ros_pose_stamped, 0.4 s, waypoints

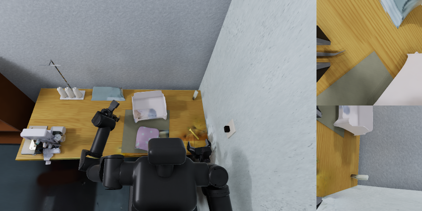R 257 -220 177, 96 15 -24, 15 -99 -1, 107. L 462 344 31, 34 -25 -91, -60 -80 -1, 28. Camera -131 35 1338, 48 0 -88, 1 -100 1
right_pose: {position: {x: 0.2571, y: -0.2197, z: 0.1769}, orientation: {x: -0.786, y: -0.057, z: -0.613, w: 0.053}}
right_gripper: {position: 0.1066}
left_pose: {position: {x: 0.4619, y: 0.3444, z: 0.0308}, orientation: {x: 0.927, y: -0.307, z: 0.207, w: 0.065}}
left_gripper: {position: 0.0284}

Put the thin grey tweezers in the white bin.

left_pose: {position: {x: 0.4593, y: 0.3450, z: 0.0122}, orientation: {x: 0.926, y: -0.310, z: 0.207, w: 0.067}}
left_gripper: {position: 0.0286}
